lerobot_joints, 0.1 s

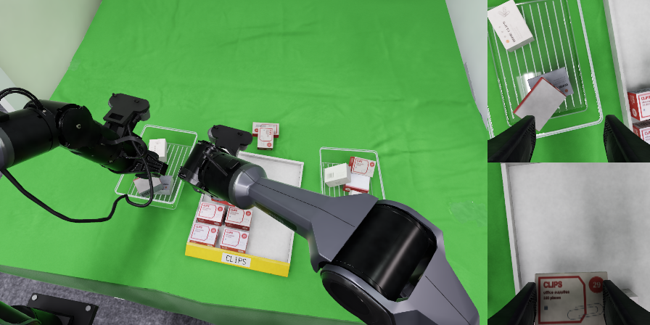R joints 58 125 -92 -24 55 78, 312 43 83, 35 -2 -94, -14 -99 -3, 46. L joints -13 87 -49 -11 39 5, 306 200 140, 29 -18 -94, -25 -96 11, 48. Camera 12 -38 689, 51 8 -85, 15 -99 0
{"right_j1.pos": 57.7, "right_j2.pos": 124.9, "right_j3.pos": -91.5, "right_j4.pos": -24.3, "right_j5.pos": 54.8, "right_j6.pos": 78.0, "right_grip.pos": 46, "left_j1.pos": -13.1, "left_j2.pos": 86.7, "left_j3.pos": -49.4, "left_j4.pos": -10.8, "left_j5.pos": 38.5, "left_j6.pos": 4.6, "left_grip.pos": 48}

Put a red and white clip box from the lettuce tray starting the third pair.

{"right_j1.pos": 59.3, "right_j2.pos": 126.5, "right_j3.pos": -92.4, "right_j4.pos": -29.9, "right_j5.pos": 53.6, "right_j6.pos": 81.6, "right_grip.pos": 43, "left_j1.pos": -13.6, "left_j2.pos": 88.4, "left_j3.pos": -50.2, "left_j4.pos": -6.4, "left_j5.pos": 36.3, "left_j6.pos": 0.9, "left_grip.pos": 49}
